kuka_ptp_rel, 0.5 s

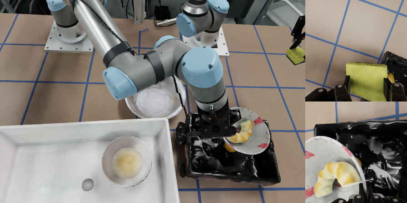R joints 121 -44 48 -113 -71 37, 634 270 227, 7 44 -90, -3 -90 -44, 6. L joints -56 -81 -94 -93 92 -75, 435 507 366, 0 0 -100, 94 35 0, 47. Camera 870 18 798, -50 6 -86, 1 100 6

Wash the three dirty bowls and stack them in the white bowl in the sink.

R: PTP_REL {A1 3.69, A2 0.88, A3 -2.94, A4 -3.53, A5 -14.18, A6 -9.36}
R: GRIP(0.0)
L: GRIP(7.1)
